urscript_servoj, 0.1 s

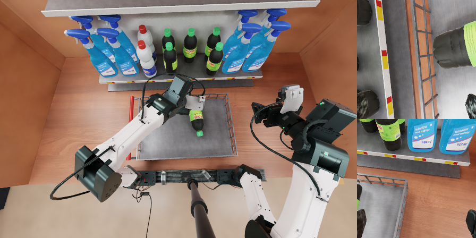R joints -25 52 63 -51 -27 -21, 269 -291 313, 81 12 -58, 15 -99 0, 93. L joints -38 93 75 -33 -2 66, 355 -10 199, 51 -35 -78, -81 9 -58, 87. Camera 64 27 792, 30 1 -95, -2 -100 -1
servoj([-0.4313, 0.9130, 1.0967, -0.8863, -0.4706, -0.3620]) # right
rq_move(1) # right
servoj([-0.6563, 1.6263, 1.3128, -0.5772, -0.0409, 1.1493]) # left
rq_move(18) # left

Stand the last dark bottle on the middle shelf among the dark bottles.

rq_move(0) # right
servoj([-0.7118, 1.6774, 1.3960, -0.6731, -0.0493, 1.3376]) # left
rq_move(17) # left
